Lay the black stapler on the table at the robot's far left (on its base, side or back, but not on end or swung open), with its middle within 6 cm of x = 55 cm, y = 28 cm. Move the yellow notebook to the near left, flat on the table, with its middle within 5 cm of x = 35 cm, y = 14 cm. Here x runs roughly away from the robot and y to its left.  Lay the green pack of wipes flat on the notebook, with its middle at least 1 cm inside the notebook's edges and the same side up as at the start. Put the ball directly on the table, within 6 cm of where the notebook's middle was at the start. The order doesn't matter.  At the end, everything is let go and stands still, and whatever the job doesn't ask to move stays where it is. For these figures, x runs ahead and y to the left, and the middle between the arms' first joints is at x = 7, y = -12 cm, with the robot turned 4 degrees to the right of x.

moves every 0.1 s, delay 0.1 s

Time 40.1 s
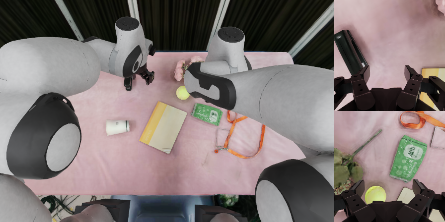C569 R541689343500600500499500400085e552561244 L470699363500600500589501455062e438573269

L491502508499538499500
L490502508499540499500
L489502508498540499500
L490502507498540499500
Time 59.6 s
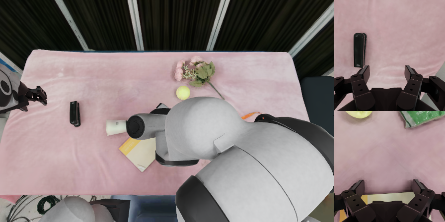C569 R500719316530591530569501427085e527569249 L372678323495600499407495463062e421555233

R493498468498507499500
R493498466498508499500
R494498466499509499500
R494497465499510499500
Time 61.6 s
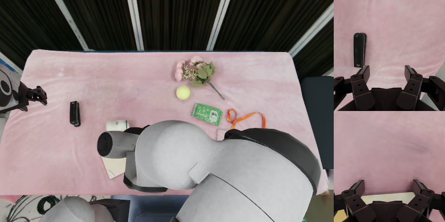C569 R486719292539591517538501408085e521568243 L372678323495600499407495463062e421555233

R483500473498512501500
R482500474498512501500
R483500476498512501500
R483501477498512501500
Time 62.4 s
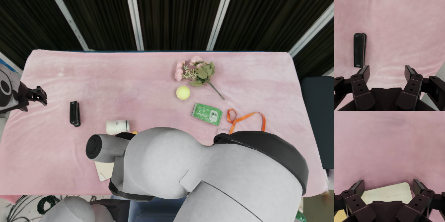C569 R476719283535593508518502402085e519569242 L372678323495600499407495463062e421555233

R480502477497511501500
R480502477497511501500
R480502478497512501500
R479502481498510501500
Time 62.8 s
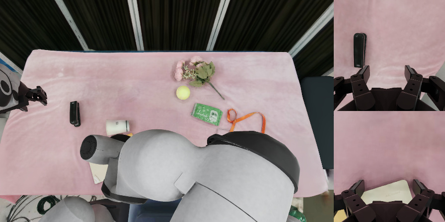C569 R471719280533594505510501400085e518569242 L372678323495600499407495463062e421555233

R477502483498507502500
R475502485498505503500
R474502486498504504500
R480502488498503503500
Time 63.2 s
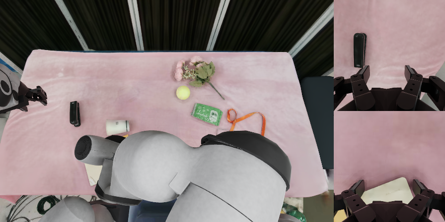C569 R465719277530595503503502400085e516570242 L372678323495600499407495463062e421555233

R487502489498503502500
R492502489497503501500
R493502489497503501500
R494502489498502501500
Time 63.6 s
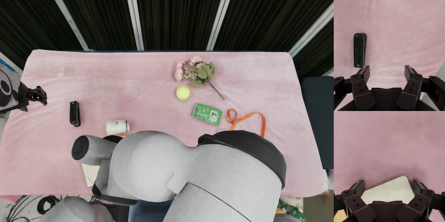C569 R462719277529596502503502400085e515571242 L372678323495600499407495463062e421555233

R494502489498502501500
R495502489498502501500
R495502489498502501500
R495502489498502501500
R495502489498502501500
R495502489498502501500
R495502489
R497502491
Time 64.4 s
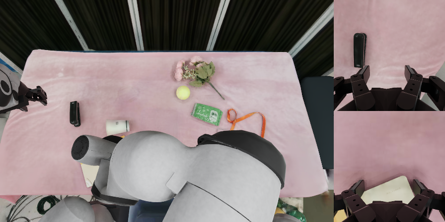C569 R462719277528596502502501400085e515571242 L372678323495600499407495463062e421555233

R499501494
R500501496
R500501496
R500501496
R500501496
R500501496
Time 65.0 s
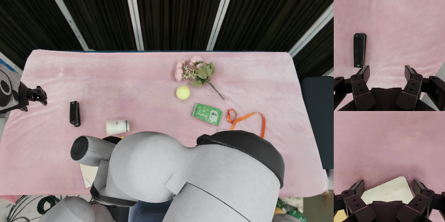C569 R461720276527596501501500400085e515571242 L372678323495600499407495463062e421555233

R500501497
R500501497
R501501498
R501501498
R501501498
R501501498
R501501498
R501501498
R501501498
R501501498
R501501498
R505487500499499501500
R505487500e511491496 Le501500500
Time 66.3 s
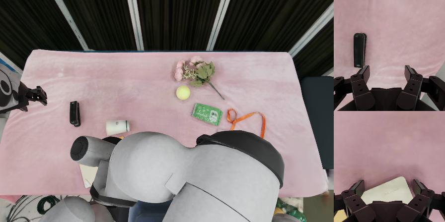C569 R461720275527596500501500400085e515571242 L372678323495600499407495463062e421555233

R509472502499498502500
R517459511500496504500
R526446520501495505500
R538440535501488506500
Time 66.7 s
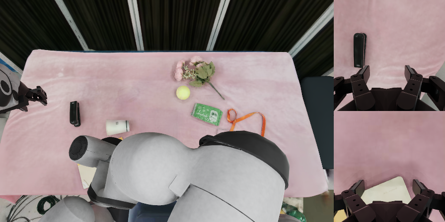C569 R460717274525597498501498400085e518569241 L372678323495600499407495463062e421555233

R547440544500481506500
R555450556499474506500
R560461565499469506500
R561471570498466506500
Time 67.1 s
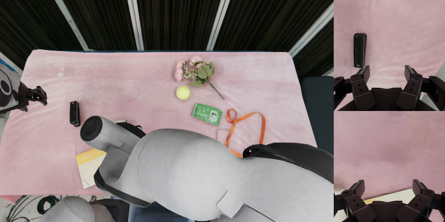C569 R469703286518598500519496402085e528562236 L372678323495600499407495463062e421555233

R560478573498465506500
R559480574498465506500
R557480574498465506500
R554478576499464506500
